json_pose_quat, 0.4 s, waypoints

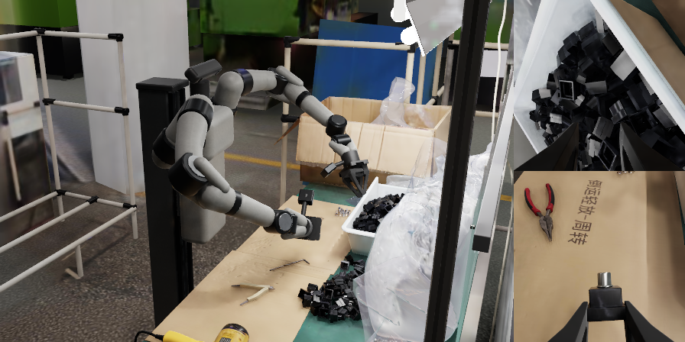R 375 -3 103, -6 88 -48, 100 8 1, 23. L 500 169 174, 43 -50 -75, -46 60 -66, 27. Base. Camera 767 -1520 860, -32 88 -34, 94 34 0
{"right": {"position": [0.375, -0.003, 0.103], "rotation": [0.373, -0.583, -0.631, -0.350], "gripper": 0.023}, "left": {"position": [0.500, 0.169, 0.174], "rotation": [0.130, -0.310, 0.884, -0.326], "gripper": 0.027}, "base": [0.000, 0.000, 0.000]}

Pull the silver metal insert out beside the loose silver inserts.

{"right": {"gripper": 0.000}, "left": {"position": [0.476, 0.157, 0.170], "rotation": [0.119, -0.275, 0.883, -0.360]}}
